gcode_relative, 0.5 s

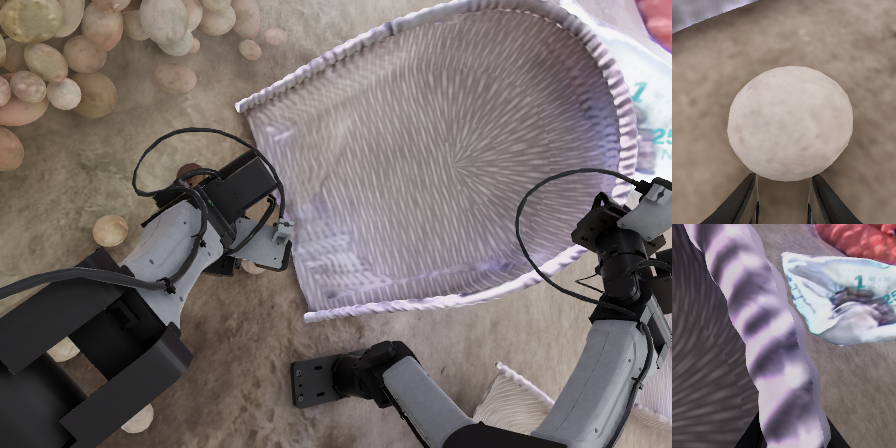R 234 -591 337, 69 -62 -37, -48 -78 41, 21. L 211 -128 13, -19 -61 -77, -96 29 0, 25. Camera 156 194 721, 10 -58 -80, -9 -81 58

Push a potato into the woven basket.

T1 G91 G1 X-0.4 Y2.8 Z2.4 A-0.5 B-0.2 C0.5 S0.0
T2 G91 G1 X-10.0 Y-30.7 Z-0.9 A-0.5 B0.3 C3.4 S24.2
